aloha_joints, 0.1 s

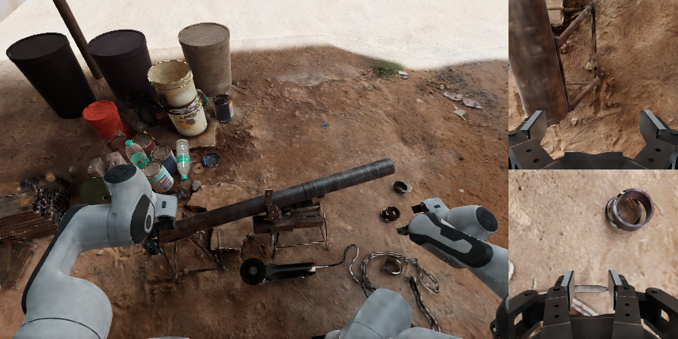R joints 43 -33 -99 -147 -23 157 -93, 356 -597 134, 39 13 -91, 18 -98 -7, 32. L joints 0 -40 0 -153 1 113 45, 335 274 306, 0 2 -100, -100 0 0, 85. Camera -70 -4 1098, 63 -4 -77, -10 -100 -3
[-0.002, -0.697, 0.001, -2.670, 0.017, 1.973, 0.777, 1.00, 0.745, -0.574, -1.720, -2.572, -0.404, 2.733, -1.617, 0.37]

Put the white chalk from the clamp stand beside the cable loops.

[-0.002, -0.697, 0.001, -2.670, 0.017, 1.973, 0.777, 1.00, 0.817, -0.599, -1.821, -2.531, -0.434, 2.752, -1.647, 0.01]
